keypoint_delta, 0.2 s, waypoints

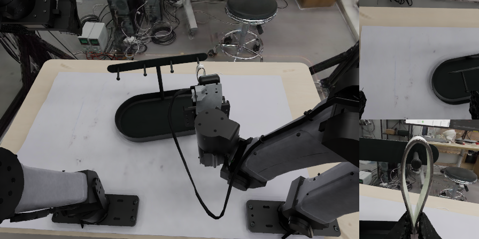R 43 415 347, -7 6 100, 99 -8 8, 10. L -248 252 364, 1 87 49, 100 1 -4, 94. Camera 561, -2 85 53, 100 3 0

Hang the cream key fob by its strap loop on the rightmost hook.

R500499502509500501490501500 L500500500
